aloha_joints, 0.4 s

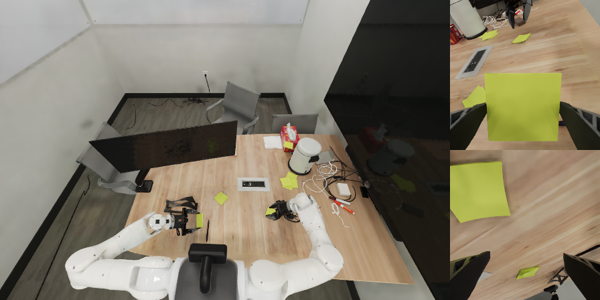R joints -38 -20 23 -71 -139 -18 -72, 415 -312 101, 8 64 -76, -86 44 28, 79. L joints 75 -3 -42 -122 -33 -9 -29, 312 124 150, 26 -81 -52, -95 -12 -29, 75. Camera -68 -68 1246, 65 4 -76, 6 -100 -1
[1.313, -0.050, -0.736, -2.124, -0.584, -0.159, -0.500, 0.94, -0.667, -0.348, 0.393, -1.246, -2.421, -0.306, -1.251, 0.99]

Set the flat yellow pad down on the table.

[1.255, 0.006, -0.792, -2.130, -0.453, 0.187, -0.721, 0.42, -0.612, -0.458, 0.337, -1.043, -2.637, -0.118, -1.248, 1.00]
